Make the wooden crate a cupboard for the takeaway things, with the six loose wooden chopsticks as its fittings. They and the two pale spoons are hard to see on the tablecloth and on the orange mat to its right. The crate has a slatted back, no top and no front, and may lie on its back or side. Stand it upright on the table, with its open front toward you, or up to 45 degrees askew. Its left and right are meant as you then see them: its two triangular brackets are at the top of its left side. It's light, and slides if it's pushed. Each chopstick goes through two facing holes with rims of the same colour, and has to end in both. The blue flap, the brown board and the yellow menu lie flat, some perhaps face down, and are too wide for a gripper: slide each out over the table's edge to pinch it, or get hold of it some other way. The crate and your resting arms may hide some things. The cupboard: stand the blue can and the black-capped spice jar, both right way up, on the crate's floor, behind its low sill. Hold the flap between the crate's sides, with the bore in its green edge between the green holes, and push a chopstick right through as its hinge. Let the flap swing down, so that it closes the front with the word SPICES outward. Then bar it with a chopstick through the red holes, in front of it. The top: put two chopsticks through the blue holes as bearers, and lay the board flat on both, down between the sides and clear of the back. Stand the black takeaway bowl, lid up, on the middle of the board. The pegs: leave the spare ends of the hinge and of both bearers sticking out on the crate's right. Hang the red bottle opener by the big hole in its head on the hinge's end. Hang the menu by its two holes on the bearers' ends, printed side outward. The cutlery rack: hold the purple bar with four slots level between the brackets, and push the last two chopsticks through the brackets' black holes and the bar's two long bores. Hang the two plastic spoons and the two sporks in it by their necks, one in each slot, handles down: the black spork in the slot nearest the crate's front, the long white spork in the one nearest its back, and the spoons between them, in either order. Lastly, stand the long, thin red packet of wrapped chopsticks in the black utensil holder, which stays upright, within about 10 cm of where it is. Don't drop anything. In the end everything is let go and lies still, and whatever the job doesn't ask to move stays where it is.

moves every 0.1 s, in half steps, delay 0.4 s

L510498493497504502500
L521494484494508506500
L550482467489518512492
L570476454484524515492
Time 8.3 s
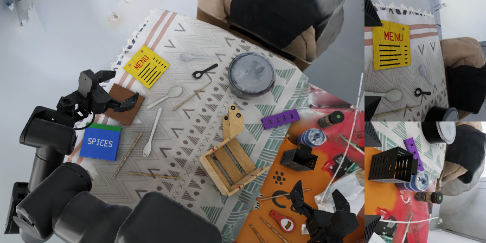C578 R607727251519560578597501476108e540712146 L459732336558559557571497430108e397713226

L591464446481532519486
L596456435478536521489
L557474463484522520493e435398676
L570468443474528529491e434332722
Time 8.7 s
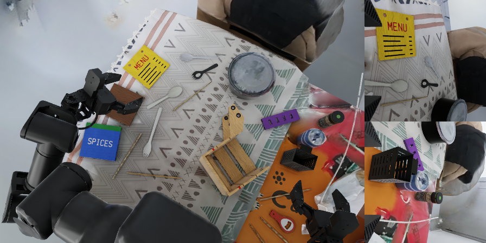C578 R607727251519560578597501476108e540712146 L467731329558569544564495424104e393711237

L593452419467536538493e453254769
L603440402460540552486e532256796
L588444397454536568488e617278787
L568448403452530588482e683280760
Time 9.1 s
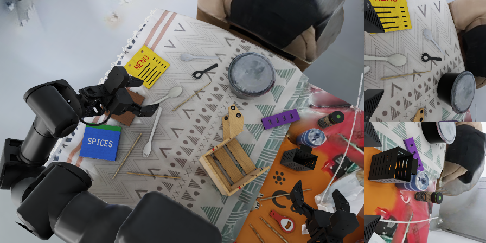C578 R607727251519560578597501476108e540712146 L481728322559575530552493415092e390704262

L557444415455530603487e734264729
L559446426465524611482e760250691
L564448437476516618487e783236650
L572462456497492614479e762238607
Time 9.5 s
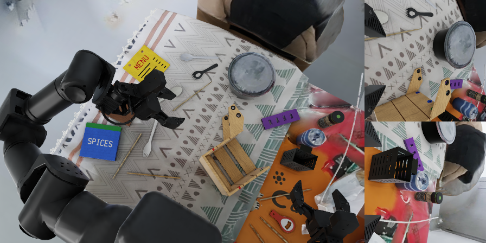C578 R607727251519560578597501476108e540712146 L506721303559581503528483406076e398689290

L580480472520468604484e738250562
L568500491535452587482e693282525
L555514500543448563488e646334494
L530514506534464530490e583414484
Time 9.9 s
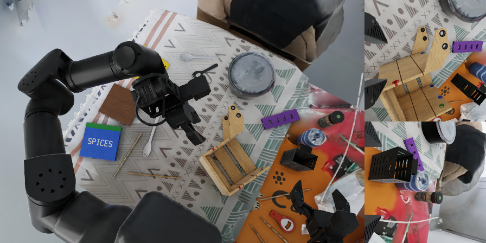C578 R607727251519560578597501476108e540712146 L521713284535590476520467408057e424671309

L516508495515484509495
L507504496505494504500
L501500494
hold
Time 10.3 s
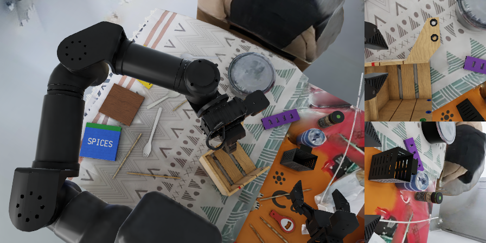C578 R607727251519560578597501476108e540712146 L534713281501600499552498415039e451646314

hold
hold
hold
L502504499
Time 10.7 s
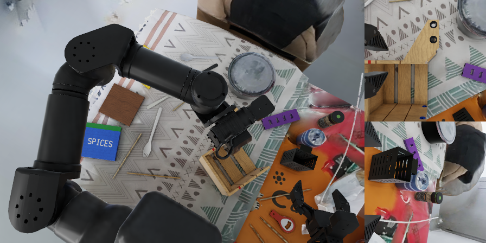C578 R607727251519560578597501476108e540712146 L535714280500600501555501416037e455643313

L500508500
L501520502497500499500e501480497
L501528502e503478498
L499534510
L499538503500500500500
L500542500
L498540501e506506498
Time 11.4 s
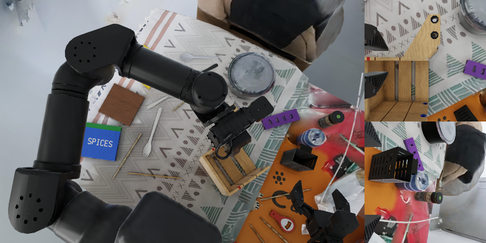C578 R607727251519560578597501476108e540712146 L535717280500600499555499416037e455643313

L498530501e506498498
L498518504
L499508503500500500463
L501504502500500500463
